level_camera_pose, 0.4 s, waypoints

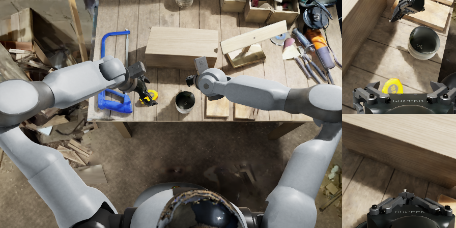R 94 1102 519, -16 87 47, 95 0 32, 2. L -68 1069 431, 44 89 12, 33 -4 -94, 101. Camera 1169, 0 95 30, 100 0 0
R524775380484587547595500532002 L483767358544589512533496406101

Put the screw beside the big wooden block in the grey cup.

R519770355482593532588500548000 L483767358543589512534496406102
